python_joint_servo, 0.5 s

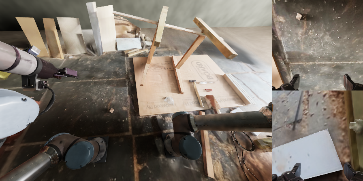R joints -10 -50 80 -130 -76 -190, 66 -1081 81, 22 -19 -96, -98 -5 -21, 87. L joints 72 -126 112 -102 -82 -16, 372 365 435, 46 -1 -89, -1 100 -1, 88. Camera 71 16 771, 51 -5 -86, -5 -100 3
right.servo_j([-0.174, -0.872, 1.396, -2.262, -1.321, -3.313])
right.gripper.move(0.087)
left.servo_j([1.264, -2.204, 1.959, -1.779, -1.432, -0.276])
left.gripper.move(0.088)

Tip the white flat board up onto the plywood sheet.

right.servo_j([-0.155, -0.698, 1.266, -2.311, -1.325, -3.293])
right.gripper.move(0.088)
